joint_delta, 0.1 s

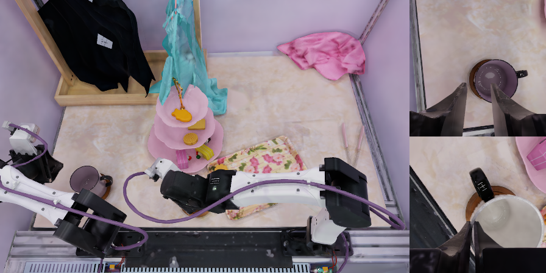R joints 81 93 68 -29 17 17, 103 80 118, 36 52 -77, 84 -55 3, 5. L joints 68 62 61 -73 52 64, 175 432 206, 79 -13 -60, -11 -99 8, 29. Camera -180 -23 954, 50 4 -86, 1 -100 -5

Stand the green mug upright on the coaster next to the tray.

R499501497499505502525 L500500500500500500501
